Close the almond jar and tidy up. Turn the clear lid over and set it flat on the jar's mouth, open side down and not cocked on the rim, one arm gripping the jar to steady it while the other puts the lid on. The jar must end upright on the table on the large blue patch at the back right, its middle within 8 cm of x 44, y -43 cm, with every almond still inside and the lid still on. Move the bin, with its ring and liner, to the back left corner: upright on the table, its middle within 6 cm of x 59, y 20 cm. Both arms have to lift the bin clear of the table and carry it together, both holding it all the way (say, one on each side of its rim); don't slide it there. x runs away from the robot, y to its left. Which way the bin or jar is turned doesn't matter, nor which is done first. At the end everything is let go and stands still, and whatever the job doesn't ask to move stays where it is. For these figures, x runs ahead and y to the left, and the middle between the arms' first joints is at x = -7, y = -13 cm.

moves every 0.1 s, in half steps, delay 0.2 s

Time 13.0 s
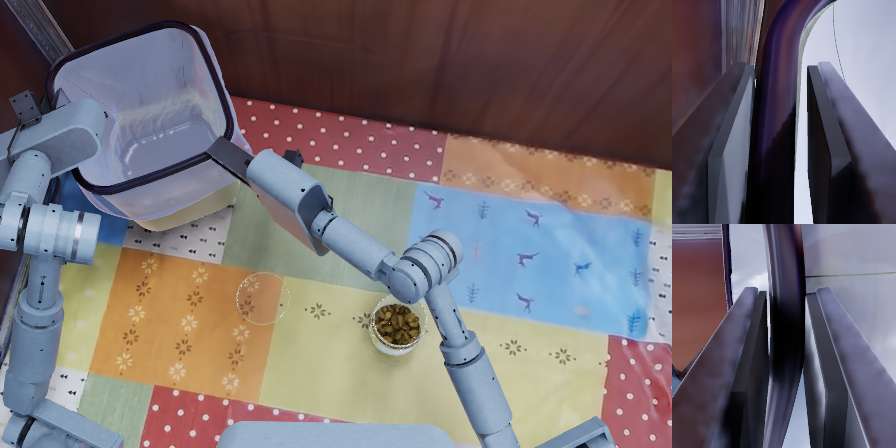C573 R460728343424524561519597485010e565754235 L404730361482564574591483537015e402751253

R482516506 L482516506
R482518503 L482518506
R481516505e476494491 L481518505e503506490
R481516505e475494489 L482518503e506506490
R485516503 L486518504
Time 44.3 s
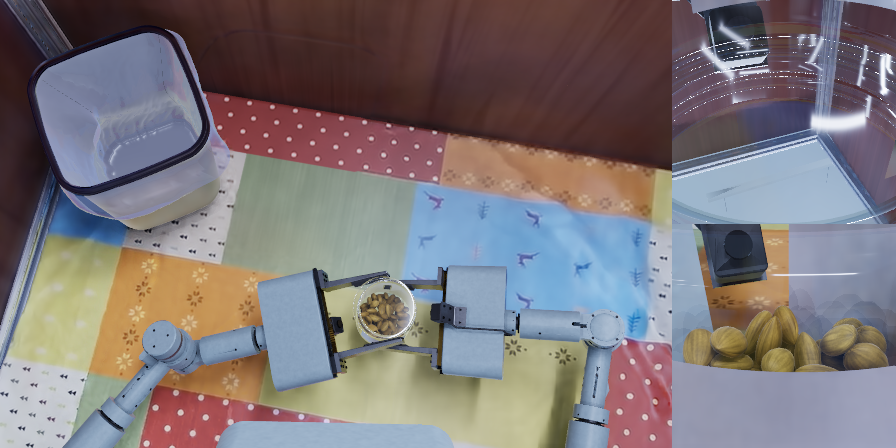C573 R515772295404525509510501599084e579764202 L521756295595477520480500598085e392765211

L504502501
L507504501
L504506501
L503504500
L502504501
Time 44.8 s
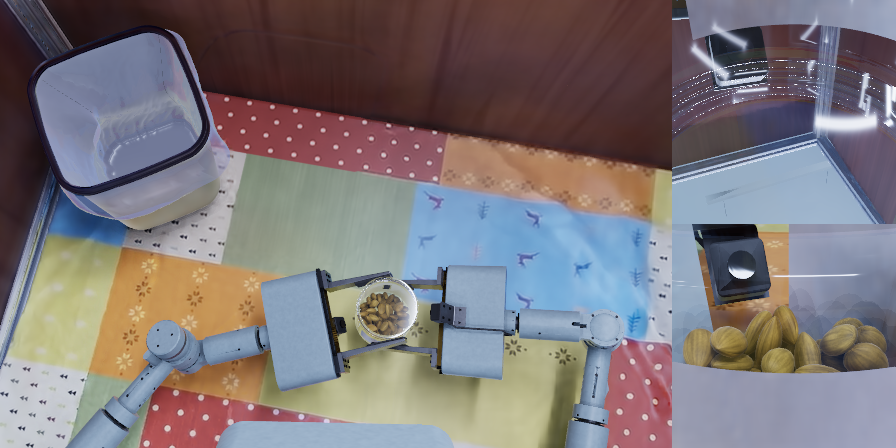C573 R515771295404525509510500600084e579764202 L522757295596478520480501598085e393765211

L502506501
L500506500
hold
hold
hold
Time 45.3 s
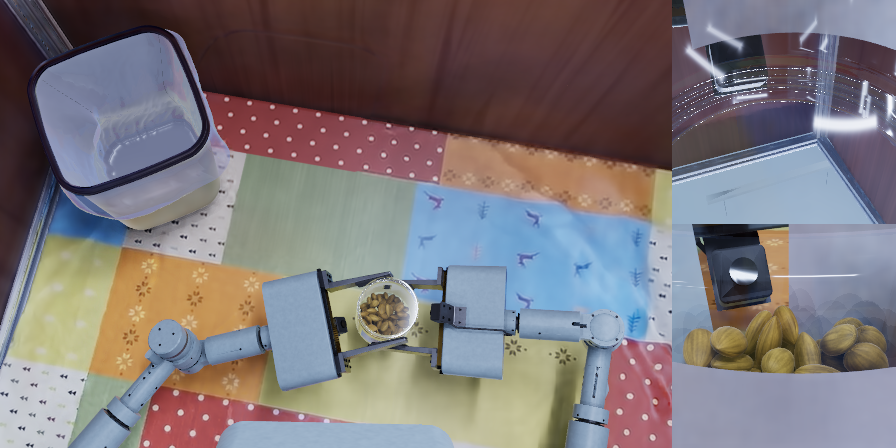C573 R515772295404525509510501599084e579764202 L522758296595478520480500598085e394765211

L500502500500500500514
hold
hold
hold
hold
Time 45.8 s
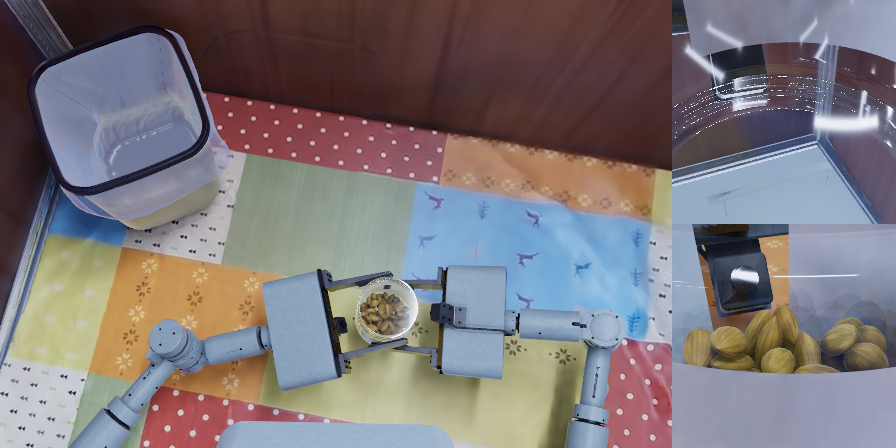C573 R515771295404525509510501600084e579764202 L522759296596478520480500598088e394765211

hold
L491502498
L483504496
L480504496
L477506496
L475508495
L475508495
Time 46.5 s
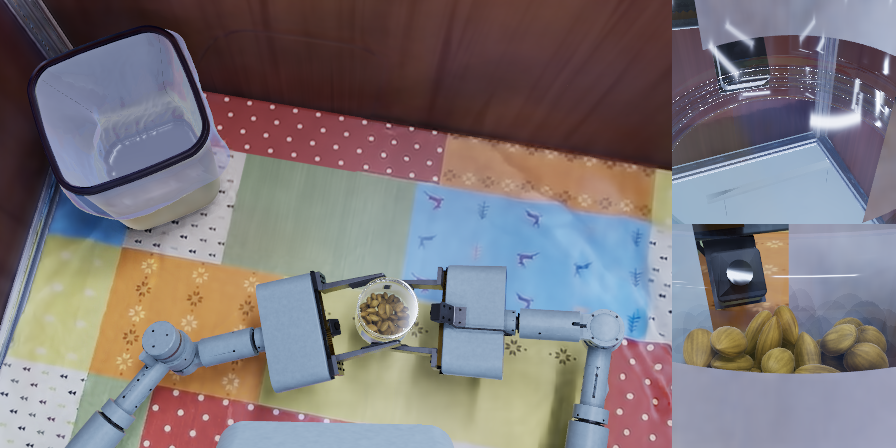C573 R515771295404525509510501600084e579764202 L519759295596478520480500598088e392765210

L484504497
L486504498
L484504497
L484504497
L484504497
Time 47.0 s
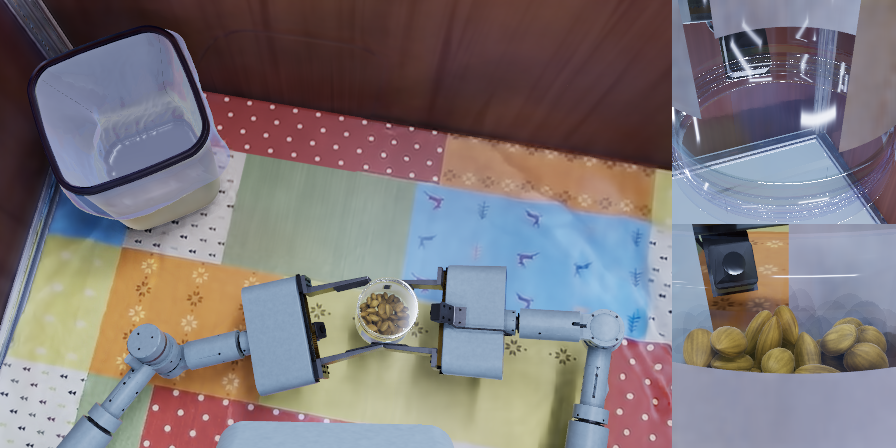C573 R515771295404525509510501600084e579764202 L514760294596478520480500598088e389765208

L484504497
L487502497
L490502497
L488494498
L486486498
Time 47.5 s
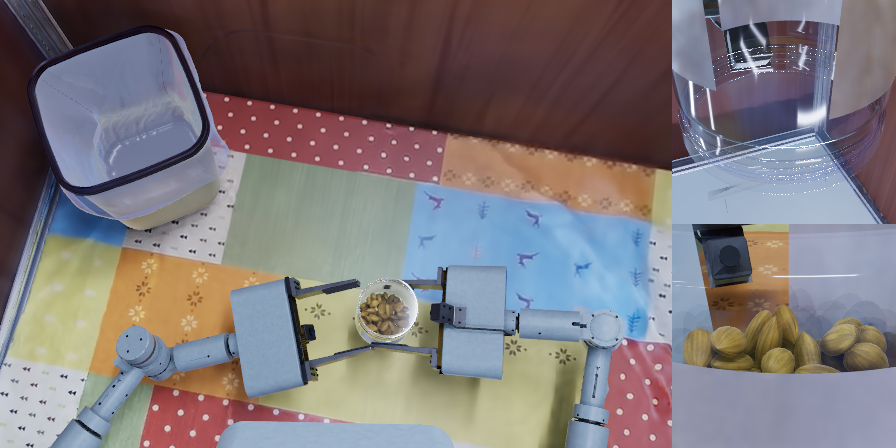C573 R515771295404525509510501600084e579764202 L510761293596478520480500598088e386765206

L484480497
L485480496
L493488496
hold
hold
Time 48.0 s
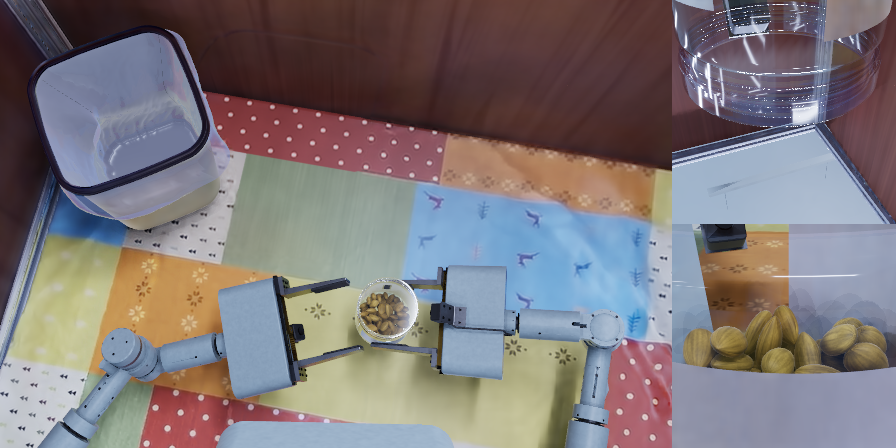C573 R515771295404525509510501600084e579764202 L506757293595478520480500598088e383764205

hold
R526508525500512500500e505500497
R597532590500540503500e516502490
R685560640499568504500e528502485
R752580641499582502500e536504478
R759578603498576496500e534502479
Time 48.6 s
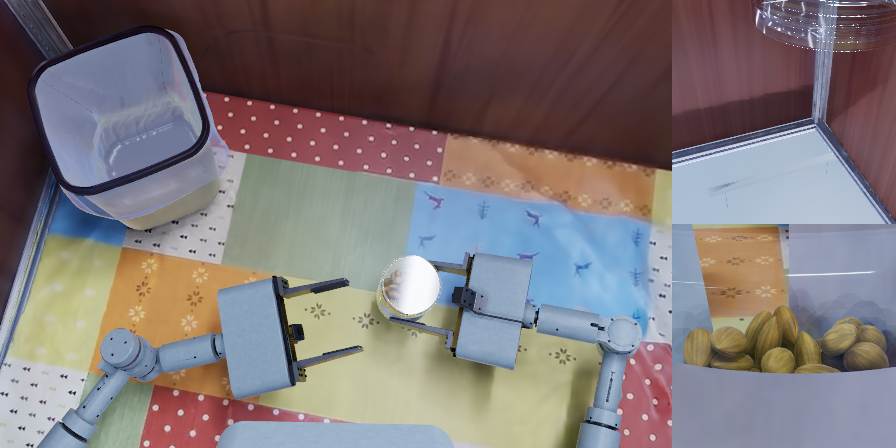C573 R530775309407523530531500595084e581764201 L506756293595478520480500598088e382764205

R682554551498550496500e523502485
R574522515498518499500e509500495
R510506501
hold
hold
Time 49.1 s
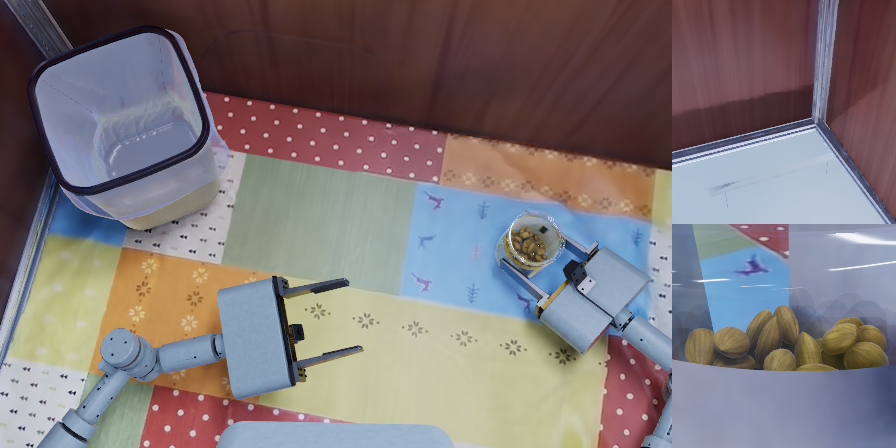C573 R575790328431525568570500571084e587764198 L506756293595478520480500598088e382764205

hold
R500506500
R500512500
R500512500
R500510500
R500508500
R500506500
hold
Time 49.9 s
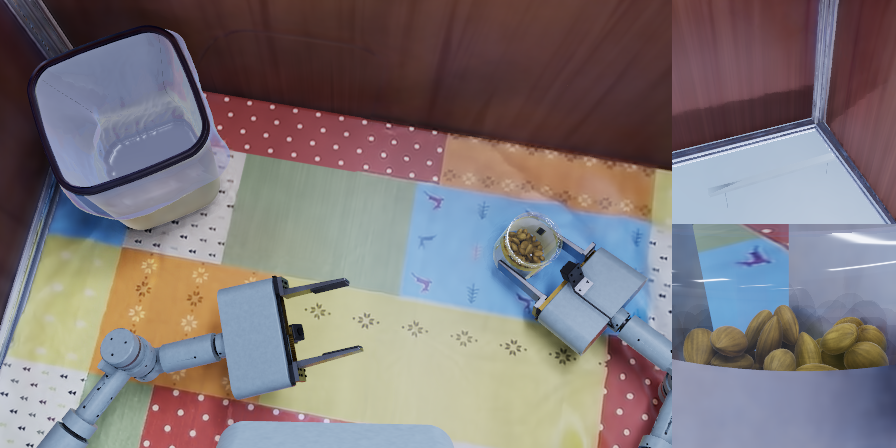C573 R574792327431525568570500572084e587764198 L506756293595478520480500598088e382764205

R500504500
R500502500500500500514
R500500500500500500505
hold
hold
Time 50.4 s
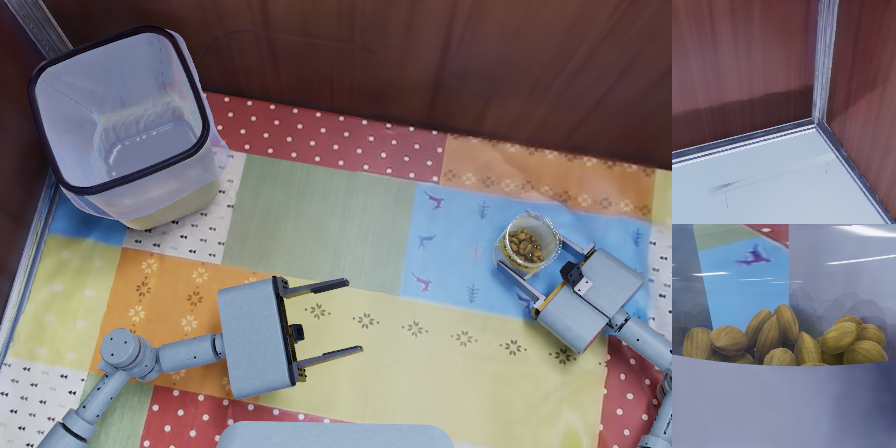C573 R574792328431525568570500572087e587764198 L506756293595478520480500598088e382764205

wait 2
R505498494
R512496489
R514496486
R517496486
R517494486
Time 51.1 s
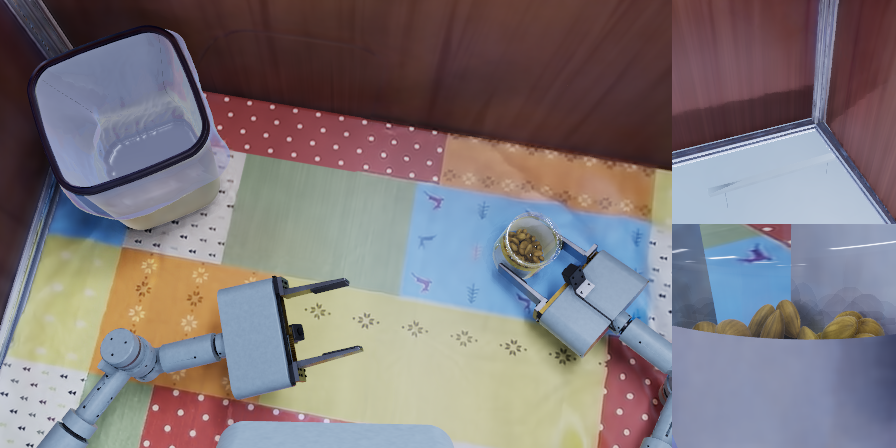C573 R575792326431525568570500572088e587764197 L506756293595478520480500598088e382764205

R516492484
R514490486
R513486488
R512482489
R511480491
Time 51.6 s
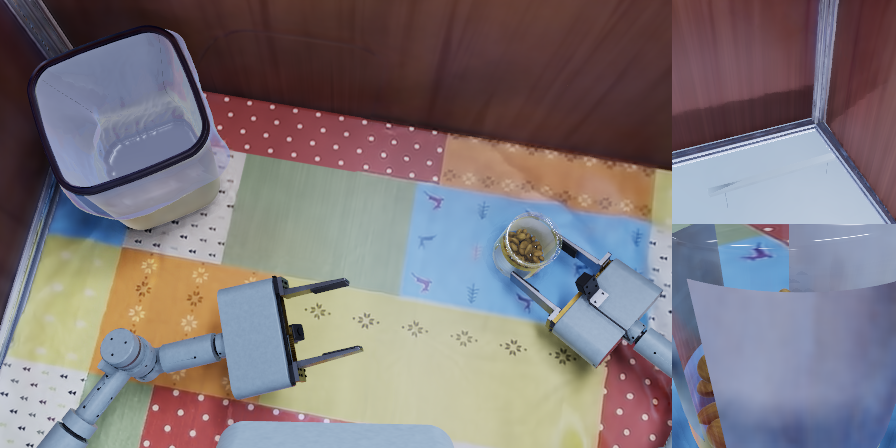C573 R579790322431525568570500571088e589765194 L506756293595478520480500598088e382764205

R509478492
R508478491
R508478491
R509478492
R509478492
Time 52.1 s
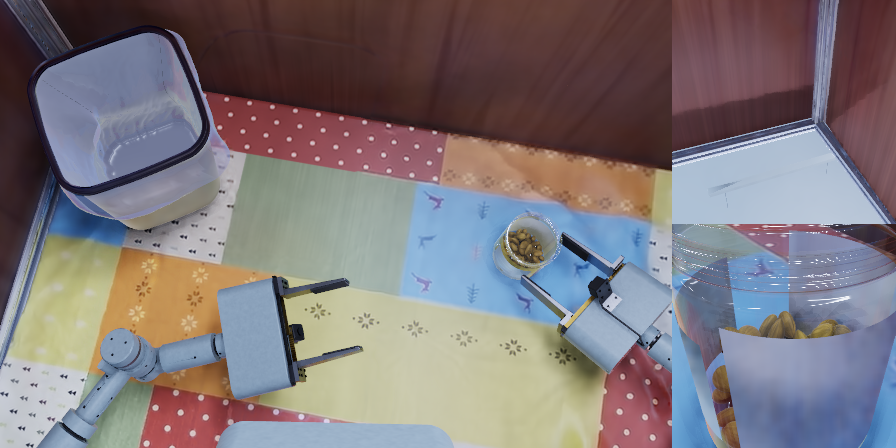C573 R582784320431525568570500571088e591764192 L506756293595478520480500598088e382764205

R509478492
R509478492
R509478492
R509478492
R509478492
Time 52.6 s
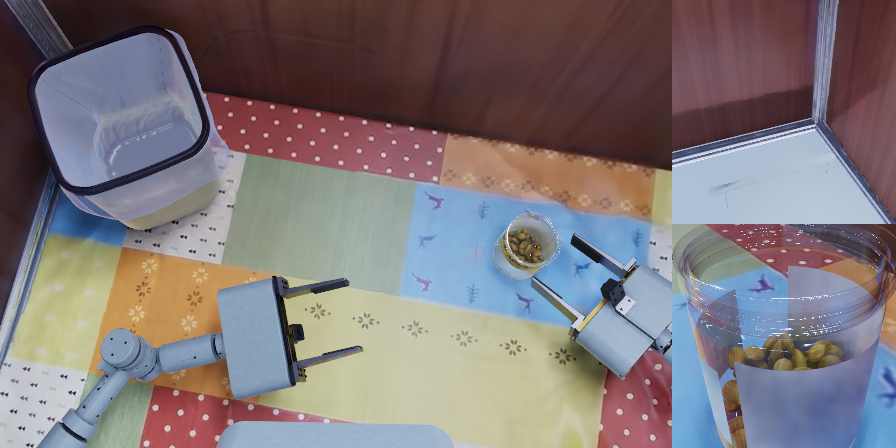C573 R584778318431525568570500571088e592764191 L506756293595478520480500598088e382764205

R505488494
hold
hold
hold
hold
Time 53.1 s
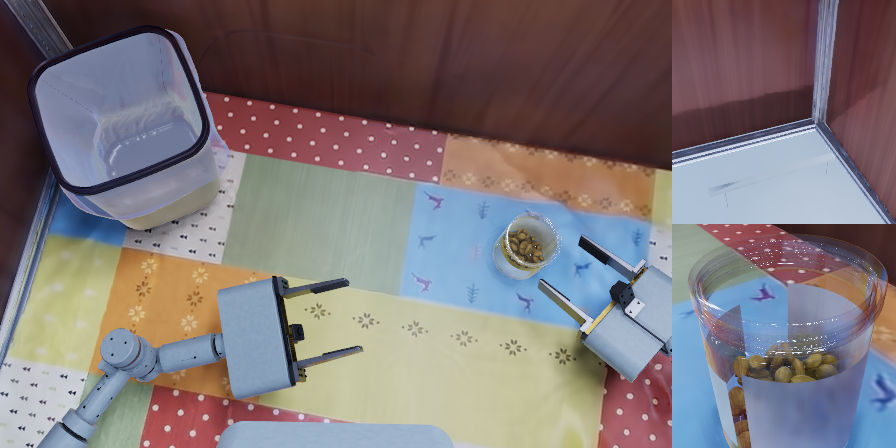C573 R586774316431525568570500571088e593764190 L506756293595478520480500598088e382764205

hold
hold
hold
hold
hold
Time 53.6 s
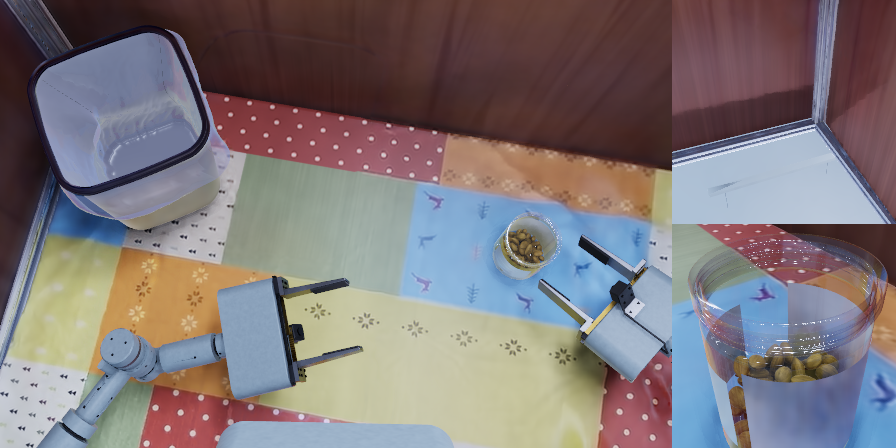C573 R586774316431525568570500571088e593764190 L506756293595478520480500598088e382764205

hold
hold
hold
hold
hold
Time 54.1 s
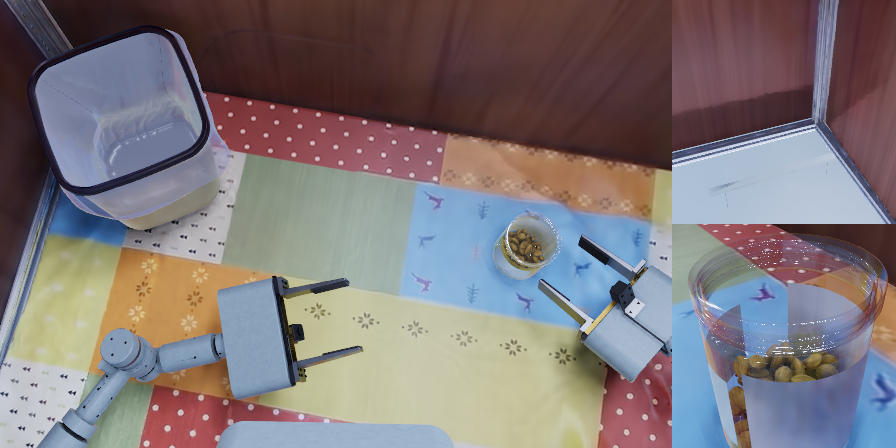C573 R586774316431525568570500571088e593764190 L506756293595478520480500598088e382764205

done
